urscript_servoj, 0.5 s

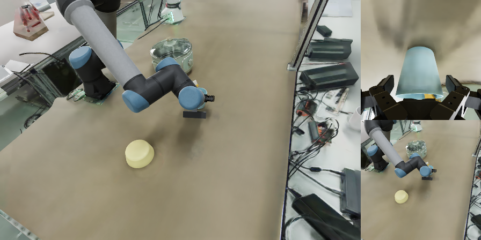R joints -203 -54 91 -94 -54 41, 600 52 62, -19 71 -67, -97 -26 0, 85. Camera 838 -537 650, -34 56 -75, 91 41 -11
servoj([-3.5355, -0.9396, 1.5922, -1.6362, -0.9432, 0.7229])
rq_move(0)

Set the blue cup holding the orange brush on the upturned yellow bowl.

servoj([-3.5301, -0.9381, 1.6023, -1.6461, -0.9385, 0.7253])
rq_move(120)
